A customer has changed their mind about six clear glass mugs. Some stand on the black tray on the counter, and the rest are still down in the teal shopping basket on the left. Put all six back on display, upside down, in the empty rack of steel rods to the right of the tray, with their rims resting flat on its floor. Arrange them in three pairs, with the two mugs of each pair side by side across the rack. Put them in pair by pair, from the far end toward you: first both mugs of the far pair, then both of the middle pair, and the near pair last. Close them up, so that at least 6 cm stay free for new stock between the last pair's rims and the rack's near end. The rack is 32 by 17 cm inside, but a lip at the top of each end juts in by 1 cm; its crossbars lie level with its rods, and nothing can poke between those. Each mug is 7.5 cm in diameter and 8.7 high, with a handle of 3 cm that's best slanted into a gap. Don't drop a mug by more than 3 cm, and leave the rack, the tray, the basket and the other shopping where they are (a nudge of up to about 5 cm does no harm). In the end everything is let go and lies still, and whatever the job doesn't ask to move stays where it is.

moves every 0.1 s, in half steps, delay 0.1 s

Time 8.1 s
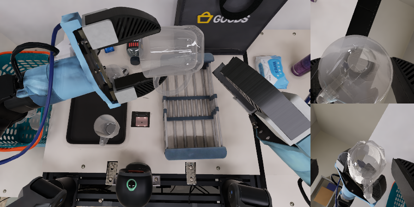C574 R523558278428485568521589542093 L505563287596496528486407535074

hold
hold
hold
hold
hold
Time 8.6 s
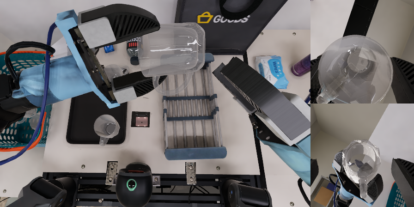C574 R523558277428485568521589542093 L505562287596495528485407534074

hold
hold
L498504502
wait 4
R497498507
R494496513
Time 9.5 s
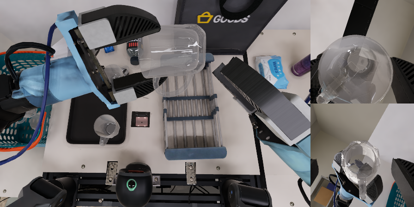C574 R523558277428485568520589542093 L505562286596494527485407534074

R481494533
R472492557500500498500
R464498558
R459502549
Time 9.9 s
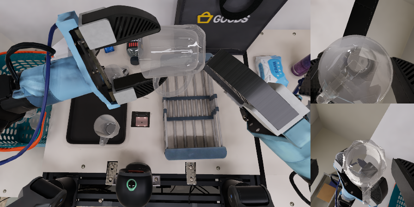C574 R518557281426485565519588543093 L505562286596495527485407535074

R468502531
R481498521
R494498515500504500460
R498496510500502500460
